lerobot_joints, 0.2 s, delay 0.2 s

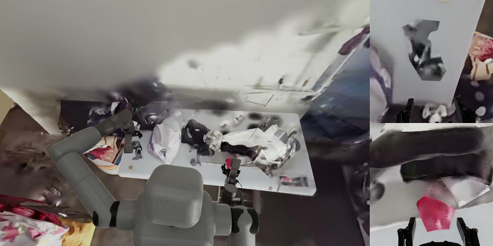R joints -39 11 2 -127 19 33 -22, 342 -305 29, 77 -19 -61, -24 -97 0, 70. L joints -99 47 121 -81 26 -43 -50, 488 297 82, 13 6 -99, -12 99 4, 70. Camera -103 -25 1227, 53 1 -85, 5 -100 2
{"right_j1.pos": -38.9, "right_j2.pos": 10.6, "right_j3.pos": 1.9, "right_j4.pos": -126.8, "right_j5.pos": 19.0, "right_j6.pos": 32.9, "right_j7.pos": -22.2, "right_grip.pos": 99, "left_j1.pos": -98.9, "left_j2.pos": 46.5, "left_j3.pos": 120.8, "left_j4.pos": -81.3, "left_j5.pos": 26.5, "left_j6.pos": -42.7, "left_j7.pos": -50.4, "left_grip.pos": 99}

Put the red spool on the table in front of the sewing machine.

{"right_j1.pos": -38.4, "right_j2.pos": 11.5, "right_j3.pos": 1.4, "right_j4.pos": -125.3, "right_j5.pos": 19.6, "right_j6.pos": 31.7, "right_j7.pos": -22.6, "right_grip.pos": 100, "left_j1.pos": -98.9, "left_j2.pos": 46.5, "left_j3.pos": 120.8, "left_j4.pos": -81.3, "left_j5.pos": 26.5, "left_j6.pos": -42.7, "left_j7.pos": -50.4, "left_grip.pos": 100}
